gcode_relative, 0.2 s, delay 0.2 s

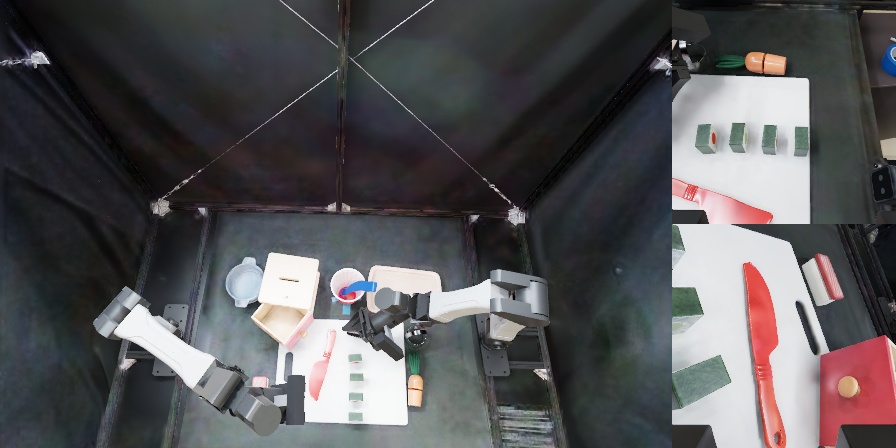R 19 -45 62, -39 77 -50, 34 63 70, 20. L -182 74 185, 1 -75 -66, -100 -1 0, 30. Camera -237 0 1246, 44 -1 -90, 0 -100 1

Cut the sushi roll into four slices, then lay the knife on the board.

T1 G91 G1 X1.1 Y-1.7 Z8.6 A-1.8 B2.1 C-3.5 S20.0
T2 G91 G1 X0.0 Y0.0 Z0.0 A0.0 B0.0 C0.0 S30.2
